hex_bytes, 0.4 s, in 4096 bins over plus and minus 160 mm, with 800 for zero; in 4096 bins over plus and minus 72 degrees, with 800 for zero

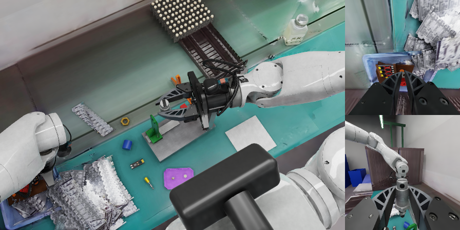R -20 770 310, -97 1 -23, -23 1 97, 24. L -378 998 198, -29 94 -16, 48 0 -88, 14. Camera 1071, 0 93 36, 100 0 0

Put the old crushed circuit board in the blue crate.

800800800800800800FFF8308058807FE7F7807AFC
